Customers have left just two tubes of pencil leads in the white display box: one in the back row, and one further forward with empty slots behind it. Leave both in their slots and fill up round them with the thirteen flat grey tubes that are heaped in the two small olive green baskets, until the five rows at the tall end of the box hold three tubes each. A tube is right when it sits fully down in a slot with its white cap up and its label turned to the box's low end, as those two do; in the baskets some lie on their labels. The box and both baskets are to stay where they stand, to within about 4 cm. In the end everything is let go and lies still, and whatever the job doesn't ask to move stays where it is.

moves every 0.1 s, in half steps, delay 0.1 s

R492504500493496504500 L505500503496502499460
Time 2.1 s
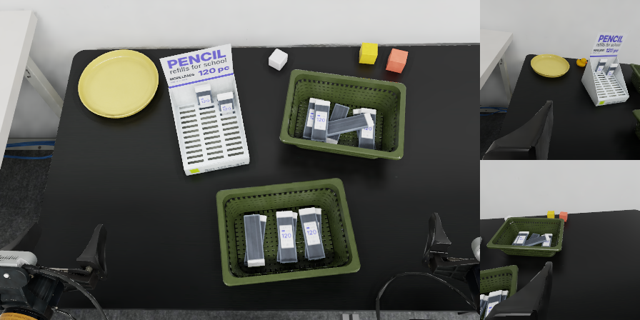C566 R577658295507538592599505490100 L430656295513533594599486491100

R482508501486490508500 L510498505493504498460
R461518503468482513500 L521496517484508494460
R445522505455474517500 L533488528478510490464
R433526505444472516475 L539488543476510488477
R424528505440472515475 L540490553476508488492
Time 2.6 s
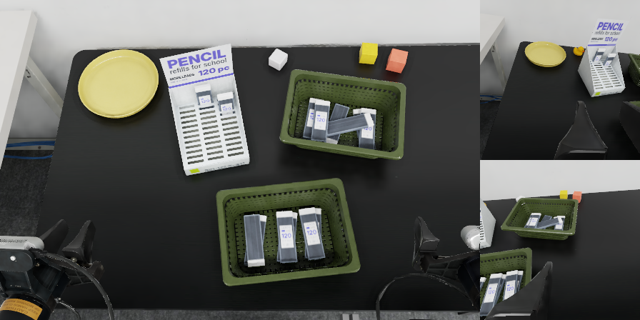C566 R570663295494556583599511500094 L433658297517545588598483489035

R421532506440474509488 L544496564478506490500
R418534505441478505500 L548502574480504489500
R417538507444484495500 L554506586487502491500
R415540508447486488500 L558508594491498492500
R407546510452490485500 L562508601499494496500
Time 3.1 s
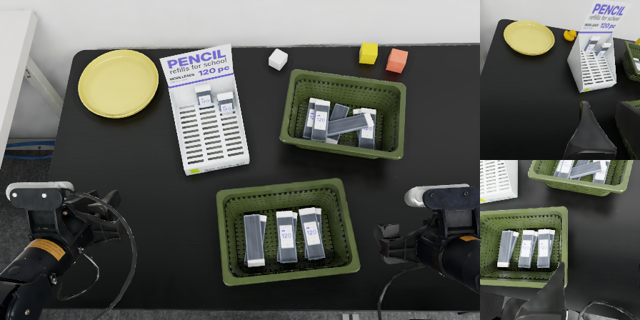C566 R552670296478585548598519511076 L442660310524559577596475488031

R438532508469494488500 L544506575502494501500
R433534507473496487500 L542510582504490507500
R414546506474500482500 L553518597508484512500
R388556507473502479500 L567520618514478519500
R381568505479508477500 L569522624520470526500
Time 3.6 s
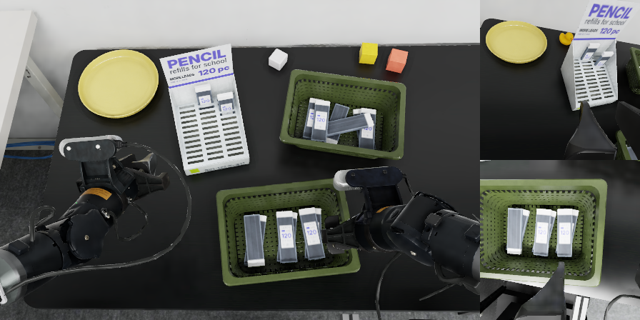C566 R535680297486596524599511512076 L455665328519560578597479493031

R381568505488512479500 L568524620521464529500
R409554503494512485500 L557526598519462530500
R438540501499510488500 L548528574516462527500
R473522501500506492500 L527522542510472520500
R492510502500504494500 L512512519506484513500
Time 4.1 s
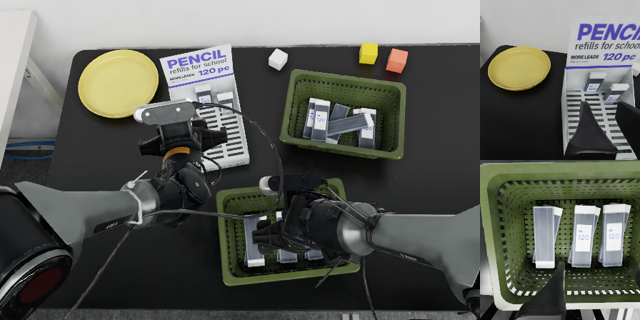C566 R514692298497599517600502506076 L468672350490551585599497514031

R501502502 L500504506504492507500
hold
hold
hold
L504498501
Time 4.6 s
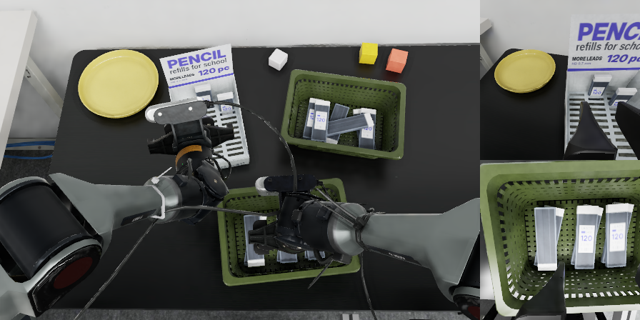C566 R513692298499599517600501504076 L469673351483549586598501519031

hold
hold
hold
hold
hold
R499504502506500500472
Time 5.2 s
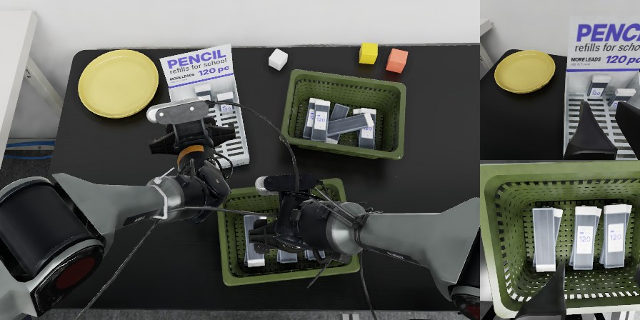C566 R514692298500599517600500504076 L469673351483548586598501519031

R500508506511502503472
R498530507516502504486
R497552505518500505500
R496564499512500505500
R496568493506498507500
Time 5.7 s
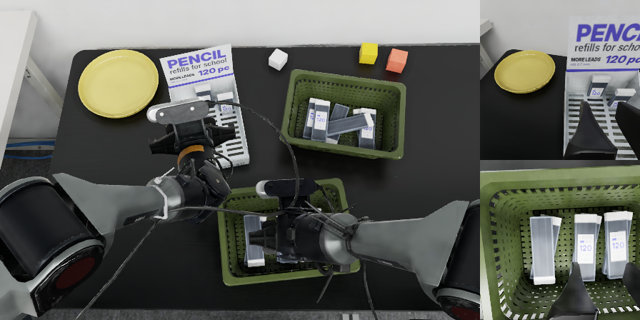C566 R514697300500597526600499503048 L469673351483548586598501519031

R498558492
R500548492
R500536492
R502532491
R504522491
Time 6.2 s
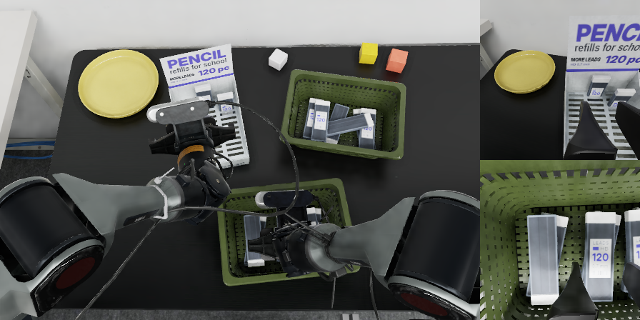C566 R512707300497596529600502503048 L469673351483548586598501519031

R505516488
R505510488
R505506488
R507506490
R507506490
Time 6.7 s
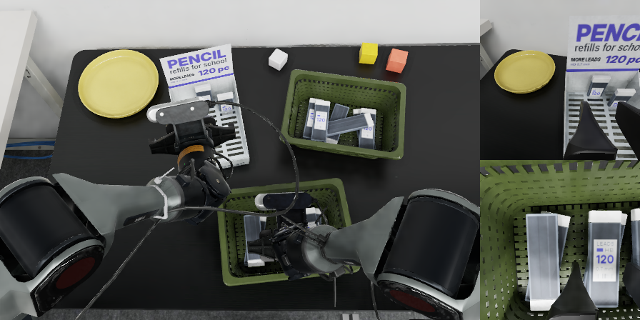C566 R512709300497596529600502503048 L469673351483548586598501519031

R505506490
R504504493
R503502495
R503502497
hold
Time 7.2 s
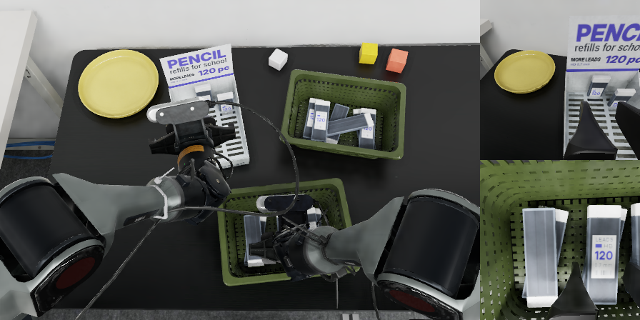C566 R513710299497596528600502504048 L469673351483548586598501519031

hold
hold
hold
R500498500500500500474 L506494500499502490500
R498498501500500500474 L515490500499506482500
R500500500499500498487 L532476497498512463500
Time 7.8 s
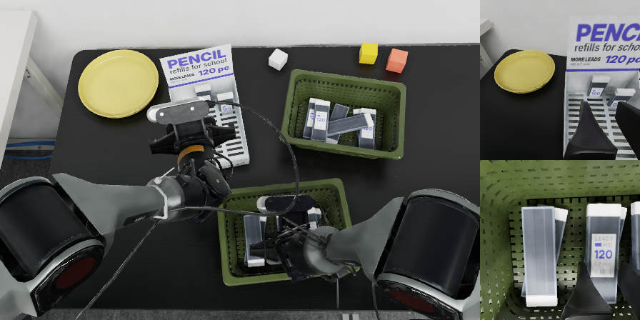C566 R513710299497596527600502504033 L470673351484549586598499519031

R500498500500502500491 L548464492495518447500
R499494502500500500491 L558454485490522436500
R499492502500502500491 L565450479486524431500
R498468507 L571448473480526431540
R497444511504502499490 L574446468474526432540
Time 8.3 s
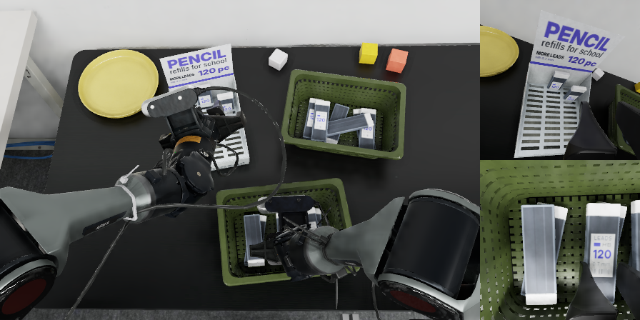C566 R513709298497596527600502504031 L481665350514553584592462509038

R496408514 L577442463468526439530
R497388511 L579434463464526442511
R503370510505496496490 L581430462461526451500
R509364508507492494490 L578430461459526460500
R528372533522478481490 L571432459457522473500
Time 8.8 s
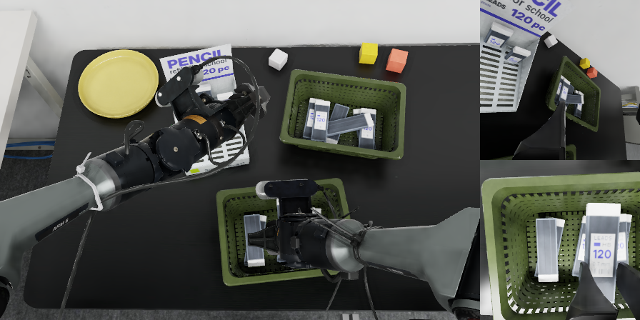C566 R513690300498596529600501504031 L498653344550557565569429509075

R546382558537468471490 L563436459456518484500
R561400589554458455490 L553450466459512495500
R567410610566452446490 L551464475464508504500
R568412620572450438490 L551500489471504508500
R573414623572452433490 L552526500478502510500
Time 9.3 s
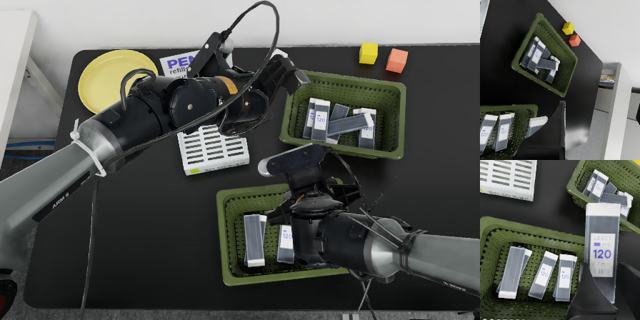C566 R522672311508585552595477523031 L511640339563563545561424521075

R563418609564462440490 L543544511486502508500
R552424595556470449490 L536548517491500507500
R533444563538482466490 L522536512
R521464538526490480490 L515522508
R511480518514498492490 L507508504
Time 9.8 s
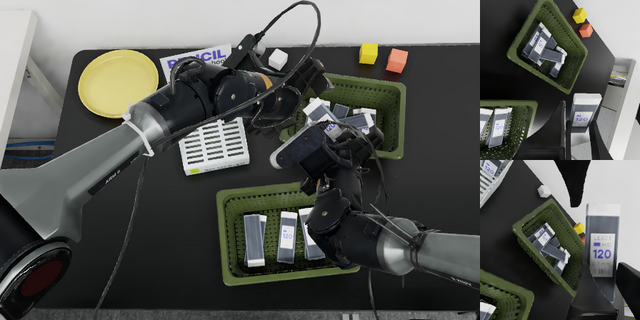C566 R532658332515552584567432530031 L521648341560571537565430529075

R511488509507502496490 L502498506
R510492507506504498490 L499496504
R510492505 L499496502
R510492505 L499496502
R508492506 L499498502
R508494506
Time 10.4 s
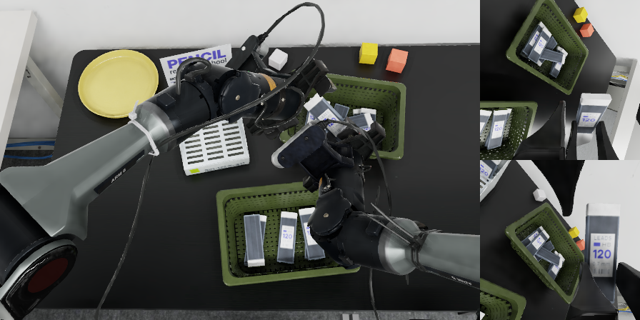C566 R533657333514549586565430529031 L522649341560571538565430529075

R505496503
hold
hold
hold
hold
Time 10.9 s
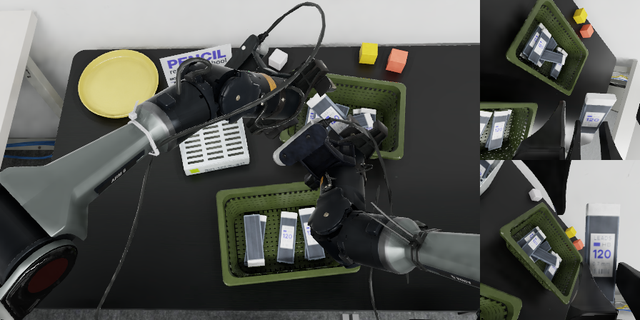C566 R534656333516547587565429527031 L522649341559571538565430528075

L502500501499502498471
L503502503501502498471
L509506508501504498485
L513512511501504496500
L513514511
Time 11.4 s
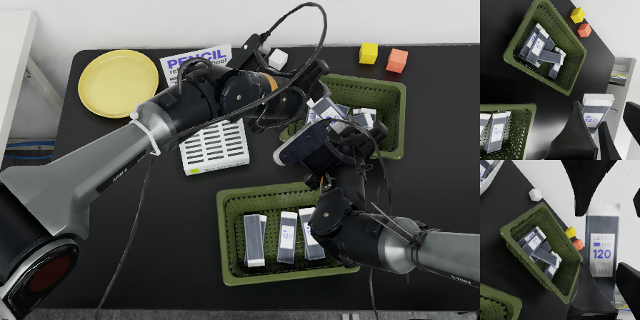C566 R534656333516547587565429527031 L523649342560570538566429526047

L511512509
L504506507
L502502506
L499500504499500496475
L499500502499500498475
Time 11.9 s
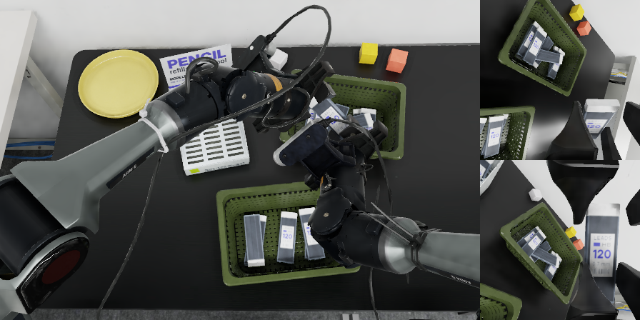C566 R534656333516547587565429527031 L525651343562569537565429525041

L499502502498500499488
R496500501 L499500502498500499492
R496502501 L499500502498500499492
R496502499 L500500500499500498492
R496500499
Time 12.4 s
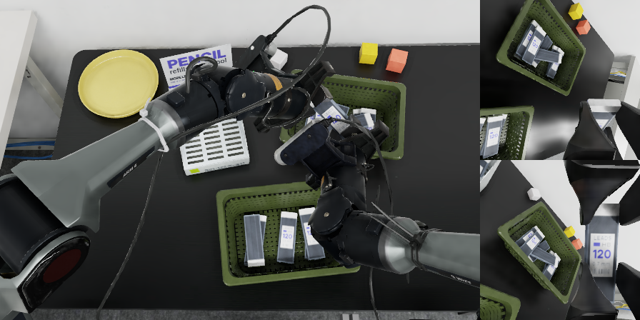C566 R534656333517547587565428526031 L525651343562569537565428525031

R496500499
R496502501498498501516
R496500501498498501516
R496500499498498501510
hold
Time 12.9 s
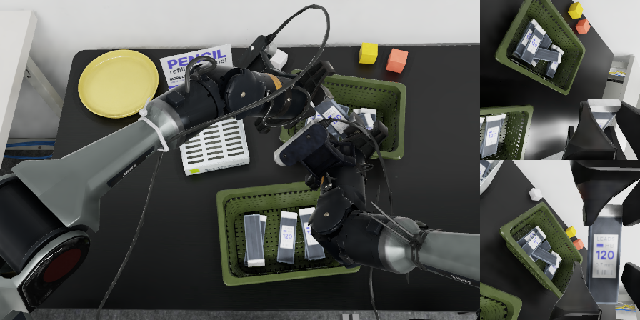C566 R534657333516548587565429527046 L525651343563569536564428525031

hold
hold
R498494492 L496500501
R495488483 L496500501
R488490464492492486500 L481502506516500499490
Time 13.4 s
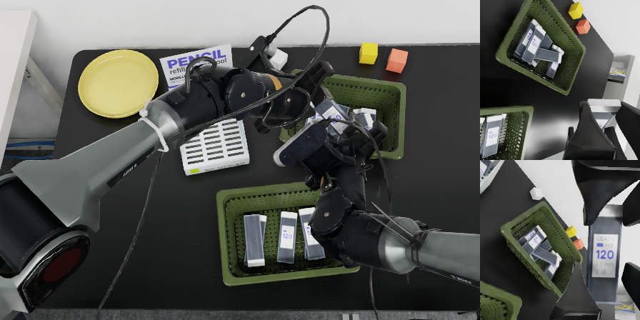C566 R534657333516548586564429528046 L525651343563569536565428525031

R481492449485484471500 L465502510529500498490
R470512446472468448500 L435506521550494506490
R463530450462456432500 L411504532564488513490
R456544456457442423529 L412500534566484520490
R467538472468458447529 L423498528551484527490
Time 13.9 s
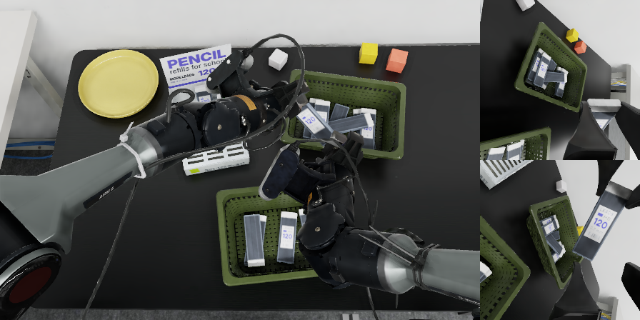C566 R527658323514558580534421551053 L514654345558560555568427507031

R463546471466452445515 L411502530553478539490
R456552469464442442500 L392510531555472561490
R446560464457426431500 L379516529556466578490
R441564461455416432500 L382514526544466589490
R438564459456414436500 L385516521533462593490
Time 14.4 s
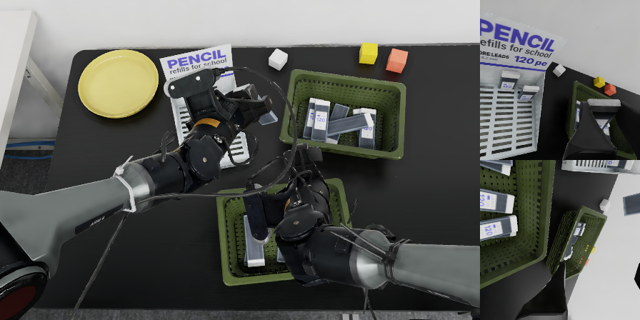C566 R519668317511572568475436572074 L492656352526548584590456497031

R438564459460410441500 L400528521518464591490
R438564459461406445500 L410536522508464585490
R440564459465404450500 L439540532503474560490
R438564459466402456500 L462542540501484539490
R440562459471404463500 L480542545501492518490
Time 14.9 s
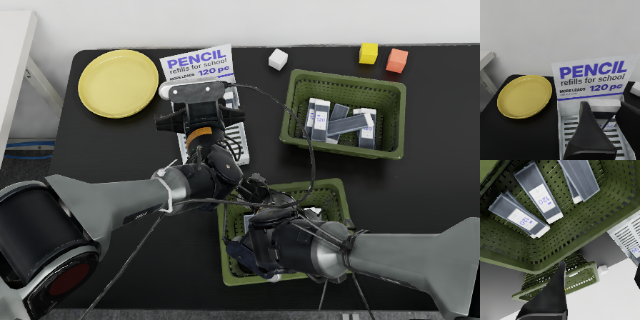C566 R508679310506585552419474552074 L474661356482540590598510515031

R441558461472406468500 L485540548500496508490
R452544470479426477500 L489534547
R465532479485444485500 L494530543502502501490
R480520487492470494500 L500526537
R490512493497486497500 L503526530500506500490
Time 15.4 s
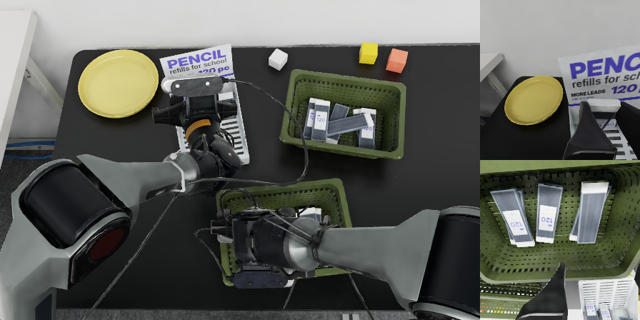C566 R498689303499593537400500497074 L468670365474538589596520520031

R494506495 L507518523
R495506497 L509512516
R497506497 L512506511
R498506499 L512504507
R499504498 L512504507
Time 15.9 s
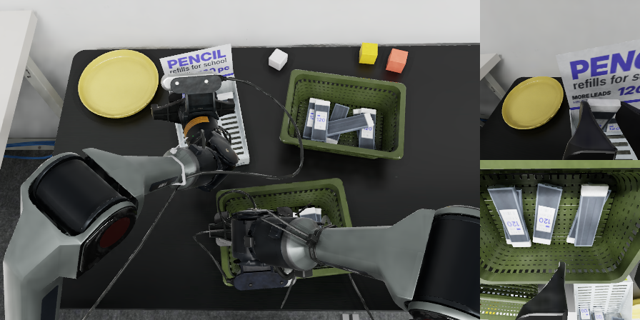C566 R498690303498593536400501494074 L467673368474538589596521519031

L512504507
L510504505
L505502503
hold
hold
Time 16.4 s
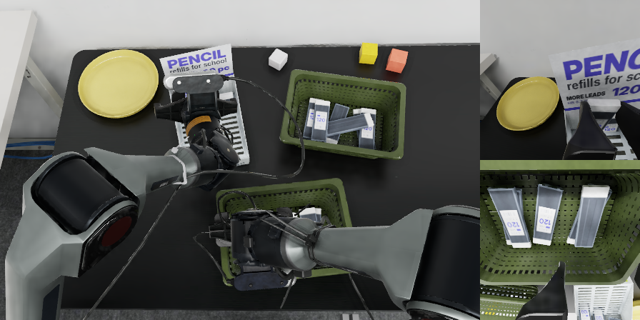C566 R498690303499593536400501493074 L469674368476539589596520517031

hold
R499514498498500501468 L498502501
R498528499498500501468 L497504503
R499558498496500501483 L493508506499498498490
R502582499 L492514509
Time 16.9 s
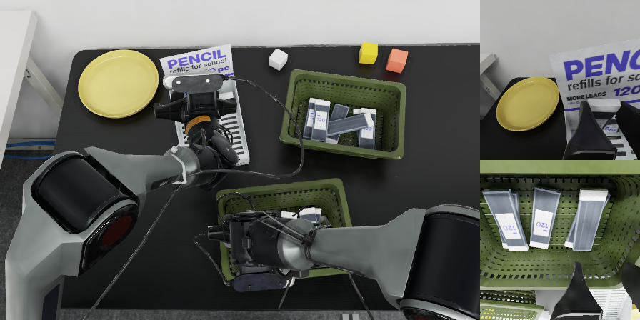C566 R497693303498594535400500492044 L468674369476538589597519518031

R508584498498502499500 L490516509
R512578497 L490516509
R510554497 L491512507
R510538497 L493510506
R510520499 L497508505501500498490
